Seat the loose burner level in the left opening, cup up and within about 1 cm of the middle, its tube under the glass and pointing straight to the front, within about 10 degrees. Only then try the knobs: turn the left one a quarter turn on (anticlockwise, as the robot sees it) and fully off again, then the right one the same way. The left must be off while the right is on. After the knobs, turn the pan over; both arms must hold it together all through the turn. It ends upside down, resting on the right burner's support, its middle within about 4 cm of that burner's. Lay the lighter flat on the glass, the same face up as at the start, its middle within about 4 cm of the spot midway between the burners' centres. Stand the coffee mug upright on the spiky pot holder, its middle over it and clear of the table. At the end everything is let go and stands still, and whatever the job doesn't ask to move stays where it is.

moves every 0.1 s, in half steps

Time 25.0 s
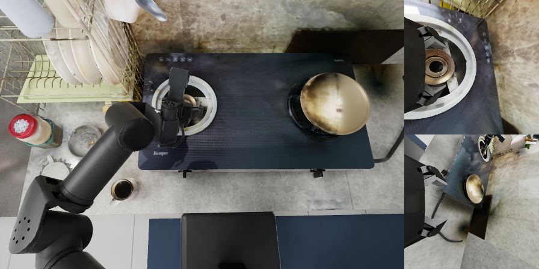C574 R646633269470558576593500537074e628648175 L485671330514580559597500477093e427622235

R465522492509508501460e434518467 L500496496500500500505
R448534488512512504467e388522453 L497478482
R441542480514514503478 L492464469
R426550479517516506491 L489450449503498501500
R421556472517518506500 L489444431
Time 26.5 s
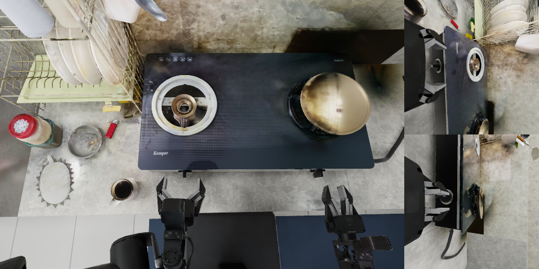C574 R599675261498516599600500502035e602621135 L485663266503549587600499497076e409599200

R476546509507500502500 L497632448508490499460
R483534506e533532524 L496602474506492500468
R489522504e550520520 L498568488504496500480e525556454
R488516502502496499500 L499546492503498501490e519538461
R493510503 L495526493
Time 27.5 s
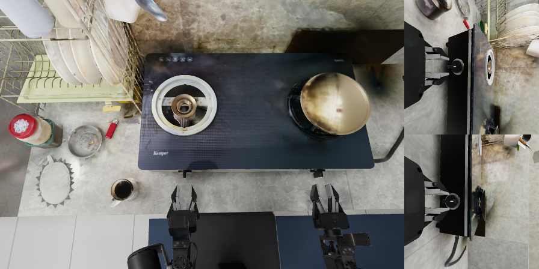C574 R596682262497513599600500503035e612628141 L485683261499544590600499502035e416619189

hold
hold
hold
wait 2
R499502509 L499502509
R498504518 L499504520
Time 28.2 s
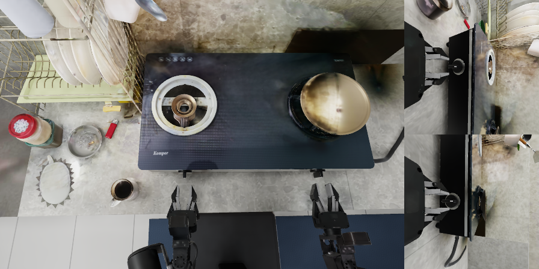C574 R596683263498513599600500503035e613629142 L485684261499544590600499502035e416620189

R496508536e535526530 L498506539
R494512547e543534541 L496506553
R490506542 L494502547
R494504530 L496500536
R499504513 L498500518502500499473
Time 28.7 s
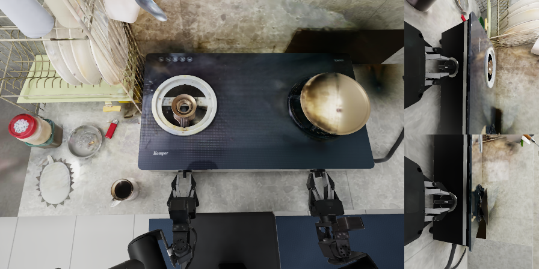C574 R595685271498513599600500502035e618635148 L484685270499544590600499502035e417622191

R500500504e514504510 L498498507502500499473
Re515500507 L499498503502498499483
L496500501
L496500501
L496500501
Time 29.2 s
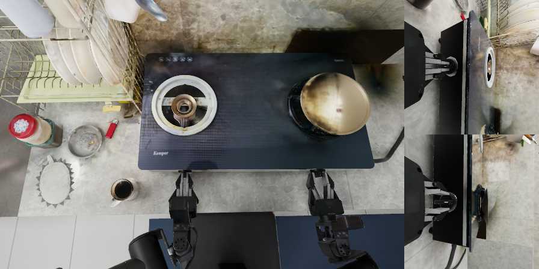C574 R595685272497513599600500503035e620635149 L485685271499543590600498502011e417623191

L496500501
L496500501
L496500501
L496500501
L496500501
L496500501
L496500501
L496500501
L496500501500500494500
L496500501501500485500
L496500501502500471500
L496500501500498461500
L496500501501498457500
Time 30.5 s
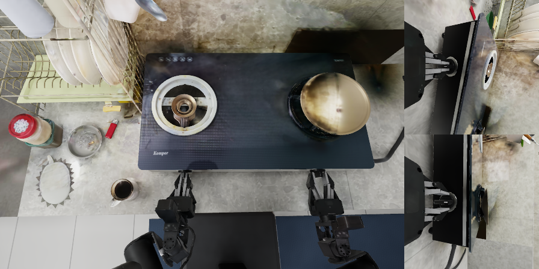C574 R595685272497513599600500503035e620635149 L485685271510542590596473502011e417621190

L496498501501500452500
L496500501501500451500
L496500501501498452500
L496498501501498452500e506506481
L498498501501498451500
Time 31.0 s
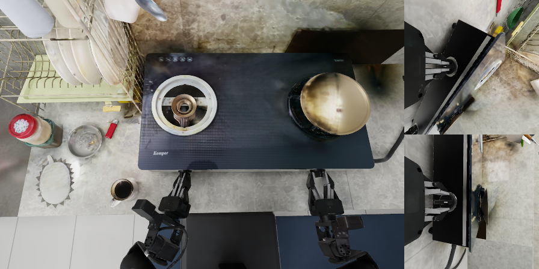C574 R595685272497513599600500503035e620635149 L485685271528533590575434501011e417621187

L496498501501498451500
L496498501501498451500
L499498503501496451500
L499496503501496451500
L499496503501498451500
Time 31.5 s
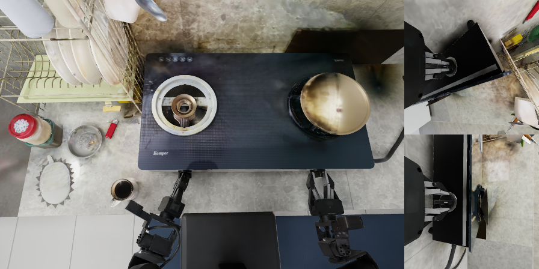C574 R595685272497513599600500503035e620635149 L485685271539517591537407502011e418621186

L497496503501500452500
L497496503502500454504
L497494503503500456500e506508487
L497494503502498467500e508508486
L497494503502498478500
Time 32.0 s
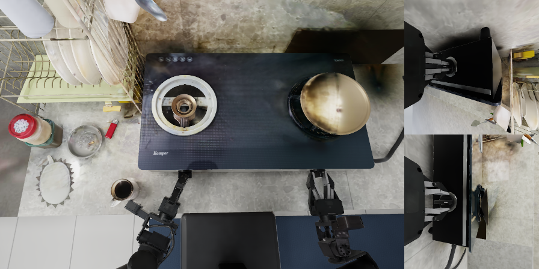C574 R595685272497513599600500503035e620635149 L486685271542503591501400502011e418622185

L499496503503498490500
L499496503
L499496503
L499496503
L499496503
L499496503
L499496503
L499496503
L499496503503500507500
L499496503502500516500
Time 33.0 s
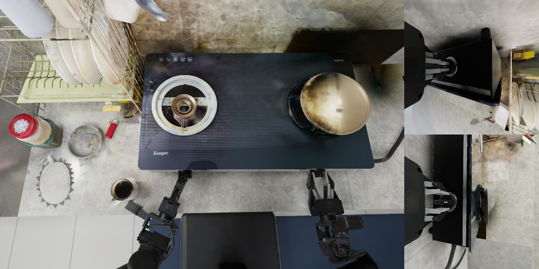C574 R595685272497513599600500503035e620635149 L485685271542502591503400501011e418622184

L499498503501500530500
L498498501500500540500
L498498501499500548500
L498498501499498549500
L498500501499498549500
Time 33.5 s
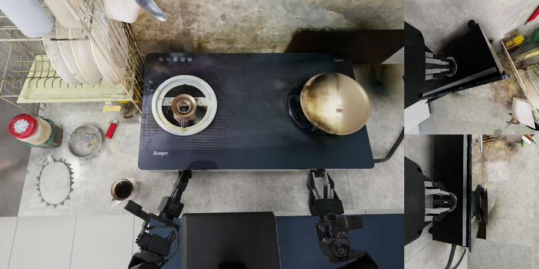C574 R595685272497513599600500503035e620635149 L485685271539517591538407501011e418621185

L498500501499500549500
L498502501499500549500
L496502501500500551500e502500493
L496502501498500552500e502500493
L496502501498498550500
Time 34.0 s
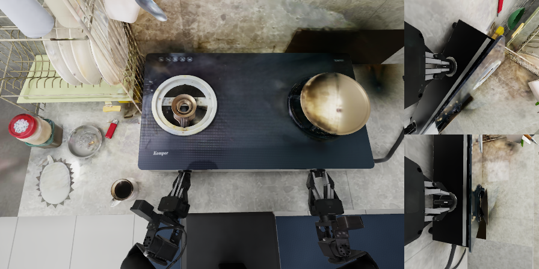C574 R595685272497513599600500503035e620635149 L485685271527533591576435501011e418621184

L496502501499498549500
L494504502500498551500
L494504502498498552500
L494504500498498552500
L492504501498498550500
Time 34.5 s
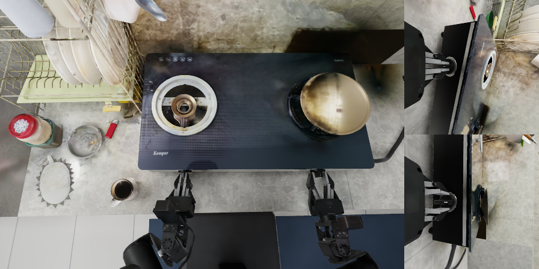C574 R595685272497513599600500503035e620635149 L485684271509541591597475501011e418622186

L492504501496498546500
L492504501498498535500
L492504501499498526500e508510493
L492504501499498515500e505506492
L492504501500498506500
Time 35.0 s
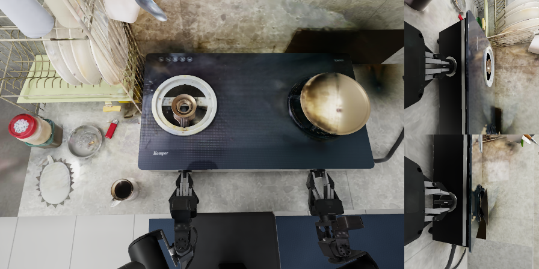C574 R595685272497513599600500503035e620635149 L485684271498543590600501501012e419624186

L492504501
L492504501
L492504501
L492504501
L492504501
L492504501
R500500500500500500473 L492504501499498503523
R500500500500500500473 L492504501499498503523
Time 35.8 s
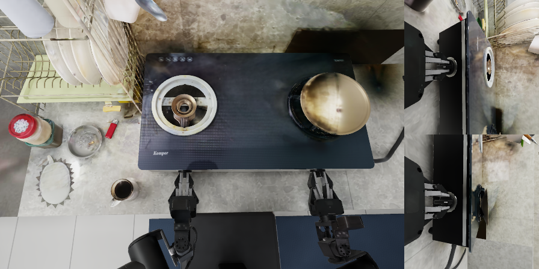C574 R595685272498513599600500502019e620635149 L484685271498543590600502502023e419624186

R500500500500500500482 L494502500499498503517
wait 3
R496500500500500500504
R496500500
R497500499
R497500499
R496500500
R497500499
R498500501500500494500 L500498489
R498500501501500487500 L500496478501500497500
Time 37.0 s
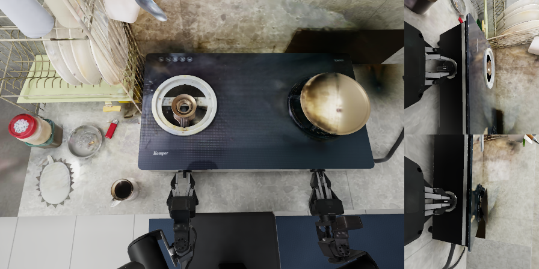C574 R595685272499513599600496502011e620635149 L483684270496543590600503503034e418622187

R498500501500498478500 L506486455501504491500
R498500501500498472500e517498506 L508476437499506487500
R498500501500500466500e519498506 L526440456497520475500
R498500501500500461500 L544406486498534462500
R498500501500500460500 L556386511501538457500
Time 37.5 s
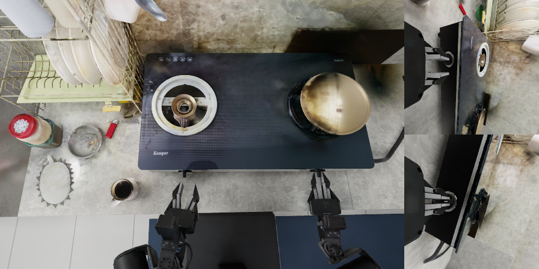C574 R595685272502513599595470502011e622635150 L488672262517541589598484489034e412609192

R500500500500500460500 L558388519496538456500
R500500500502500459500 L575406536488534457490
R500500500502500459500 L590424551483530461490
R500500500500500460500 L602446566477520468493
R500500500500500460500e508502505 L604466578471514475500
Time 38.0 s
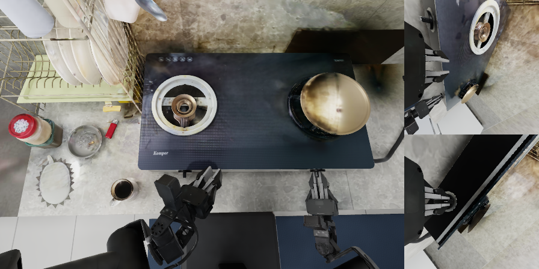C574 R595685272506510599574433502011e621635150 L511656272555545570579445474024e411601204

R500500500500502461500e509502507 L608466587473512474500
R500498500502500461500 L607466596473510474500e600720522
R500498500502500459500 L605472602472508476500e619682583
R500498500500500460500 L606476599472510476500
R502498499500502461500 L607486592468510478500
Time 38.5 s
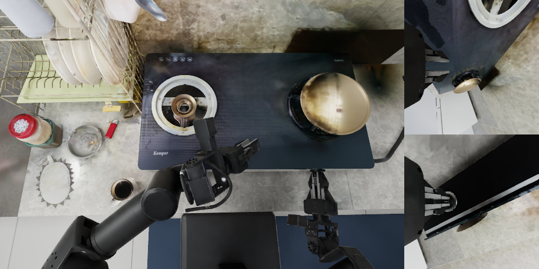C574 R595685272509507599543410502011e621636151 L539653292571551548564424488024e434641215

R502498499502502461500 L606492588467510480500
R502498499503500458500 L605494584465510481500
R502498499502500459500e502510512 L601496581465510481500
R502496499501502463500e505510513 L586496568471508485500e595500582
R502496499502500467500 L570498555476506488500e580494564
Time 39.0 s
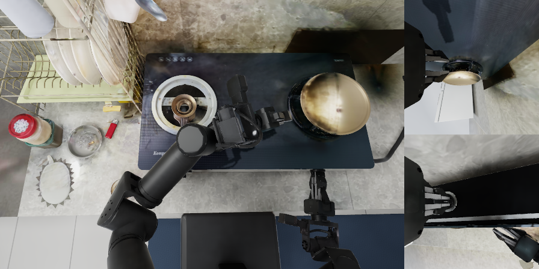C574 R595686272511504599512401502011e620638153 L561653309581551528552415506024e457646239

R503496501503500475500 L549498539484504491500
R503496501504500481500 L532500528490504495500
R502496499503500490500 L518498513497502497500
R503496501 L508498505
R503496501
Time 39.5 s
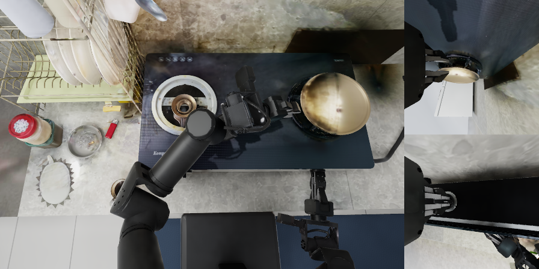C574 R595686272511502599499400502012e620639154 L568652315584549522548413512024e464645246

R503496501
R503496501
R503496501
R502496499
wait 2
R503496501501502508500
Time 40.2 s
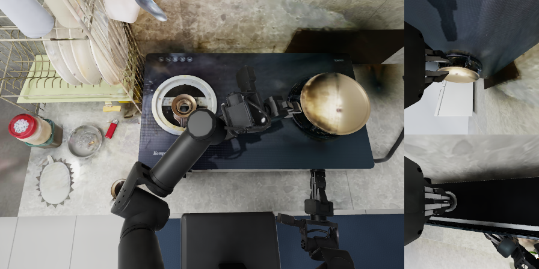C574 R595686272511501599499400501012e620640154 L568652315584549522548413511024e465645246

R503496501501502515500
R502496499501500530500
R500498500499500543500
R501498502499500548500
R501498502500500551500
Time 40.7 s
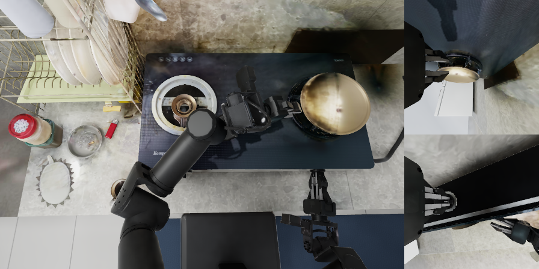C574 R595685272511505599533405501011e622637153 L568652315584549522548413511024e465645246

R502498499500500551500
R502498499500500551500
R500498500498500552500
R500500500498500552500
R500500500500498551500
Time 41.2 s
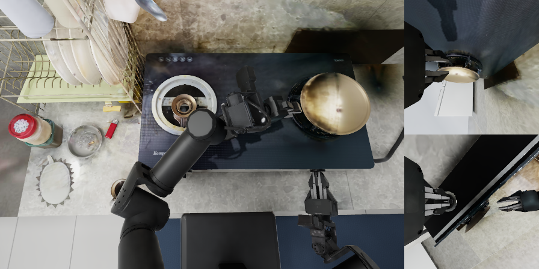C574 R595685272508510599573431501011e625635152 L568652315584549522548413511024e465645246

R500500500499498549500
R500500500499498549500
R500502500498500552500
R500502500498500552500
R498502501500498551500
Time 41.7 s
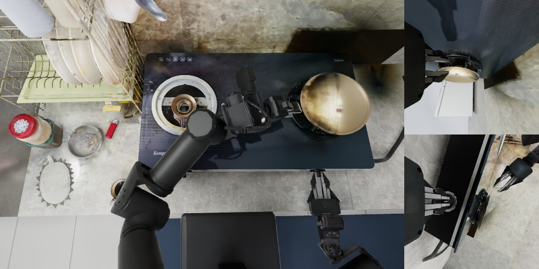C574 R595685272502513599596472502011e627634152 L568652315584549522548413511024e465645246

R498502501499498548500
R497502499498498546500
R497502499500500534500e489504498
R496502500500500523500e488504496
R496502500499500513500
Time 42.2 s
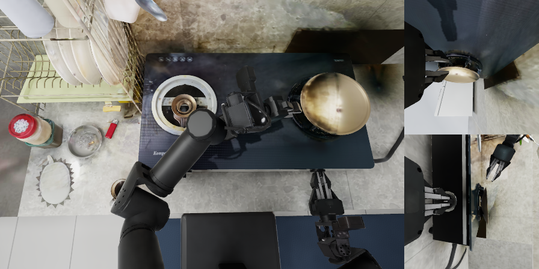C574 R595684272498513599600502502011e626635153 L568652315584549522548413511024e465645246

R496502500
R496502500
R496502500
R496502500
R496502500
R496502500
R496502500
R496502500499498503523 L505504502497500499500
R496502500499498503523 L512510504
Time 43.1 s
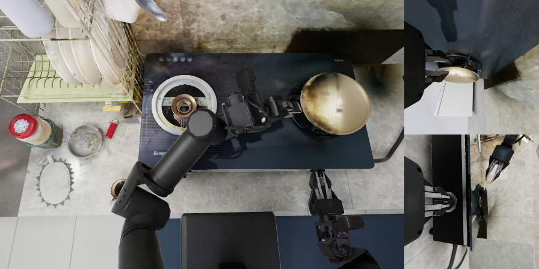C574 R595685272497513599600503502022e626635153 L569653315585549521547413512024e465645246

R499502498500500500517 L524518508
R502500499500500500505 L534522511497500499500
R502498489 L535522508
R502496476 L531520508e513488518
R502494459500500496500 L531518508e510486520
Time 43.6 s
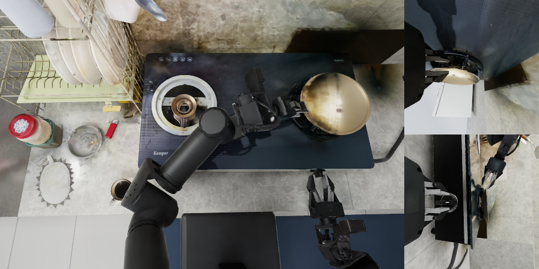C574 R595684269497513599600503502033e626633151 L577658317585548521546412514024e471644248

R502492450500500494500 L529518508
R503496458 L524514506
R502496471 L519508506
R501498487 L510504505
R502498493 Le495492508
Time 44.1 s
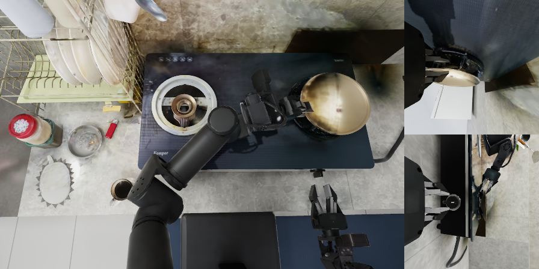C574 R595683262497513599600501502033e626629147 L582661318585548520547413514024e474643251

Le491492505
L496500501
hold
hold
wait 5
R505494502498498501500 L499500498500500500476
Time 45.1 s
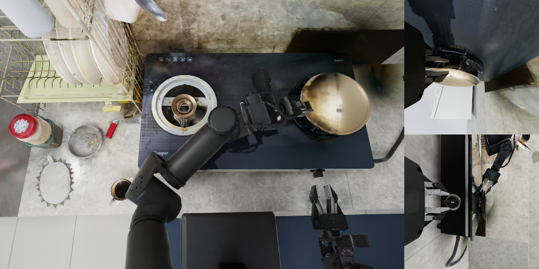C574 R595682262497513599600501503033e628627147 L582661319585549521547413514019e473642252

R510486503498496501500 L499500498500500500476
R519466504496490506500 L500502500500500500486
R527452505492484512500 L498508501
R540428509489478515500 L498506501e486488509
R548416508487474518500 L498506501e485486512
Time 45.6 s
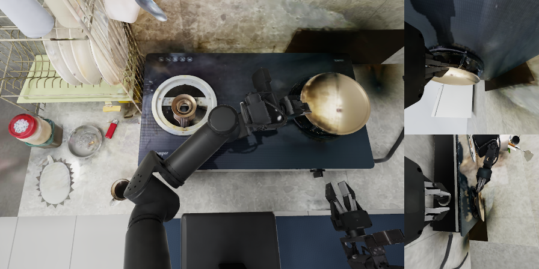C574 R603670263483519597598512514033e642613150 L582660319585548521546412513004e472641252

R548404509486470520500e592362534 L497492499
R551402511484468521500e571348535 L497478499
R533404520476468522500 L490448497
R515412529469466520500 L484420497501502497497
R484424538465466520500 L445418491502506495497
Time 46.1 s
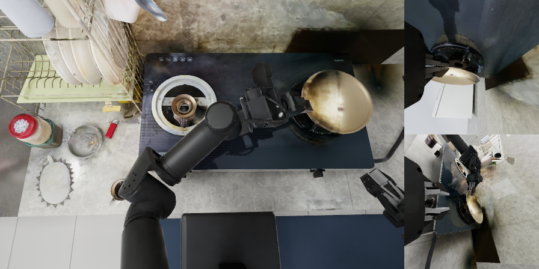C574 R611649268455529585587538533033e658580159 L580653317584550520548414514004e469639253

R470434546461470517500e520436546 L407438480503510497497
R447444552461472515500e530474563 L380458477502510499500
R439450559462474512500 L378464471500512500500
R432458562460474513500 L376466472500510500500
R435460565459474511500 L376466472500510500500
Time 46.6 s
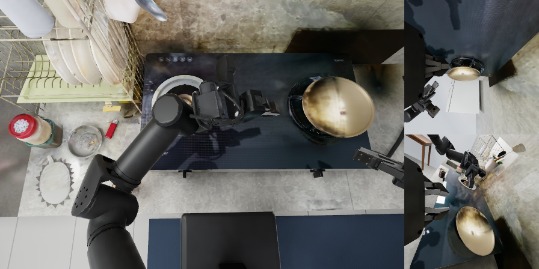C574 R596637282430550552569567529033e667574180 L548642310586550510550413507000e447633248

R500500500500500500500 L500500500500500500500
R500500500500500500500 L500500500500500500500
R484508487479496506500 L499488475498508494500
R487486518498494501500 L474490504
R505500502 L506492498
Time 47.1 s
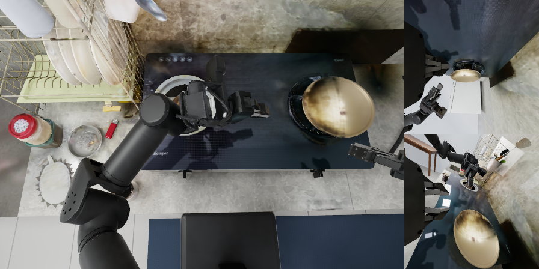C574 R594636283429551548568568528033e669575187 L544642309586551510550414506000e443631246

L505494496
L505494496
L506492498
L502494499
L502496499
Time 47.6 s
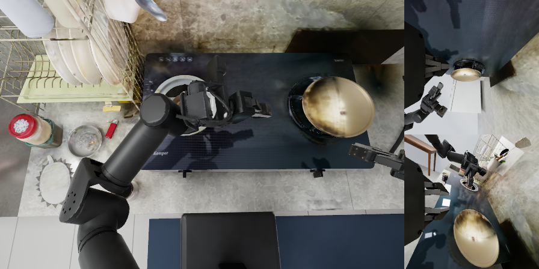C574 R594636283429551548568568527033e669575187 L545641309586550509550413506000e443631246

hold
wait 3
R509502507496502501491 L491496499500502500530
R518504513493504505491 L484494497500502500530
R541508529484510508493 L467490498498500501523
R559512542476512511500 L453484494498502501506
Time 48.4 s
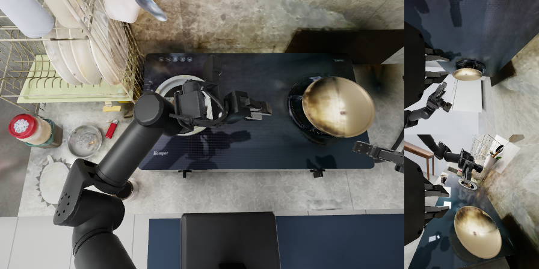C574 R600638286428552546565574518025e670576190 L541639307587549507549413507029e440629245

R585518562469518514500 L433476491501504502500
R599520569463522516500 L420470492501504502500
R607522575461524517500 L405466491500504500500
R603520574461524517500 L400462489
R585524562471520513500 L401466493501502502500
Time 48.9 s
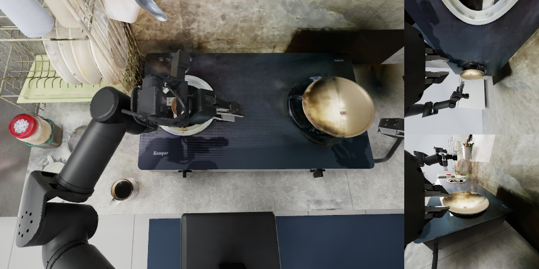C574 R623643302428556541553582480025e671584206 L520631303587549503549413505029e429620240

R566524550478514510500 L408468490501504502500
R536528527488508507500 L427474493
R514526514 L441480497500502500500
R503520501 L461488498
R500514500 L468494501
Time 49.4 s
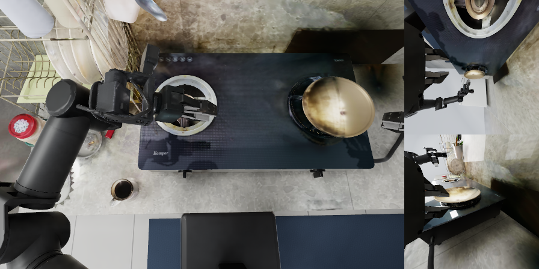C574 R630649306428556540548583472025e671588214 L505625301587549500548413503029e422610236

R501506502 L489498498
L494500500
hold
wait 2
R494506507
R485512512499500498500
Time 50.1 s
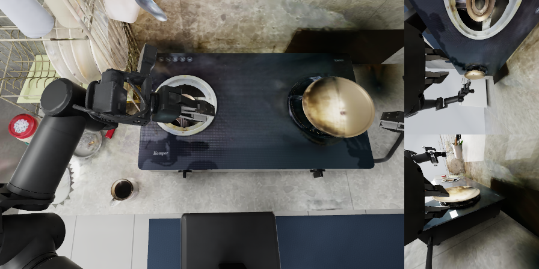C574 R629650308428556540549583471025e670589215 L504625301587549500549413503029e421608236

R476520516
R468522516497498499500
R465526515
R466524517
R472522511
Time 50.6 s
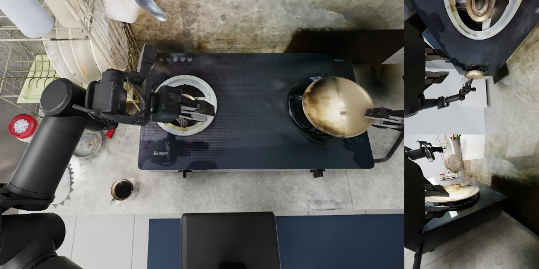C574 R622655312428557540549582471025e669592219 L504625301587549500549413503029e421608236

R477518507
R488510502
R494504500
hold
hold
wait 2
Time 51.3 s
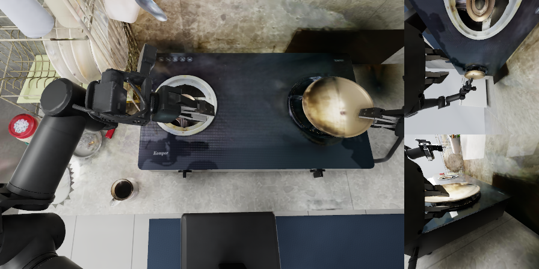C574 R620657313428557539549582471025e669593220 L504625301587549500549413503029e421608236

R497500499500500500475
R497500499500500500475
R499500498500500500486
hold
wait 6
R500488500
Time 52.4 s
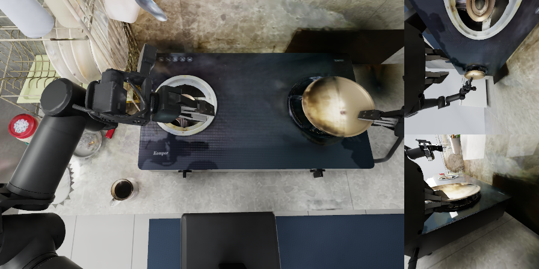C574 R620657313428558539549582471004e669593220 L504625301587549500549413503029e421608236

R500478500 Le496482501
R496448501 Le494480502
R486422503501498504497
R447422501505488507497
R410440493507478506497
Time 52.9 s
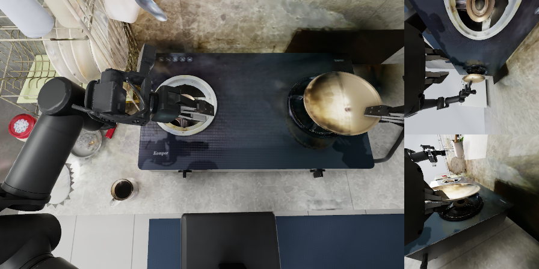C574 R614646311427558535551581472004e669591219 L504625301587549500549413503029e420606236

R377454487505470507497
R368458486505468509497 Le497480503
R364462485505468509497 Le494478502
R366462484505468509497
R368462484505470509497
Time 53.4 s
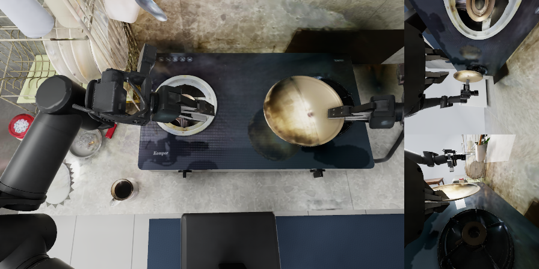C574 R586640307418554518553584487004e666595229 L504625301587549500549413503029e419603236

R371462482503470507497
R389466484503474507497
R403470487503476507497e467496560
R435478492502484506497e476490543 Le496480501
R457480499503490503497 Le496478501
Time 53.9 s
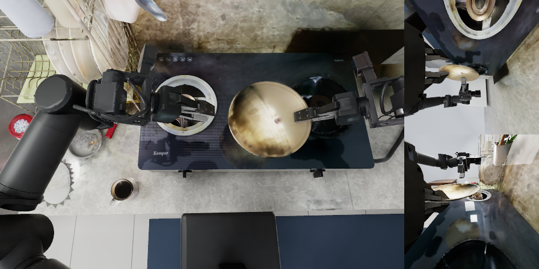C574 R560635303414551500551586500004e658597244 L504625301588548500548413503029e419602236

R480486503
R490488502
R496490501
R496490501
R496490500
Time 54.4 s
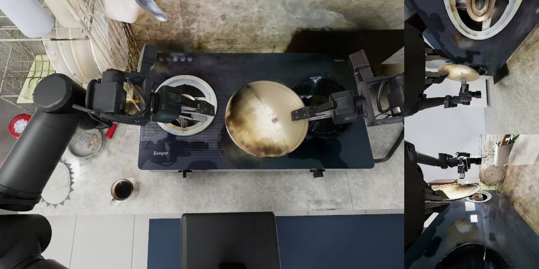C574 R558634303414551500551586501004e657597245 L504625301587549500549413503029e419601236

R496490500
R496492501
R498496501
hold
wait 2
L506506500
